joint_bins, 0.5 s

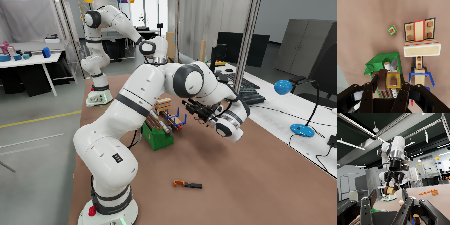R joints 24 46 -17 -100 94 59 -134, 472 -148 238, -44 86 26, 85 49 -18, 64. L joints -46 8 -1 -119 -26 126 -120, 340 55 224, -25 -28 -93, 97 -5 -24, 51. Camera 53 -936 716, 30 79 -53, 93 -36 0

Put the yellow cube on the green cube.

127 128 129 128 128 128 128 187 119 122 123 112 175 137 147 33
